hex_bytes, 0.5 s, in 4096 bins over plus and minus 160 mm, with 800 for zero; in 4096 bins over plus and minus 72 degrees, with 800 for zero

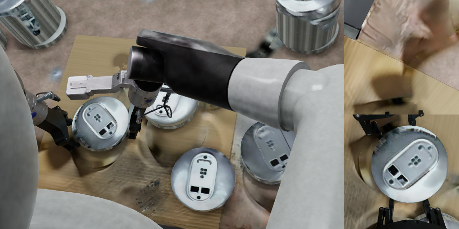R -246 846 385, -40 91 2, 3 -1 100, 54. L -388 838 363, 12 99 6, -33 -2 94, 54. Camera 869, -16 89 42, 98 18 0

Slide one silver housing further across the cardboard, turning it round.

9018B187B74282E9874B484FA8F80583F8339A547B
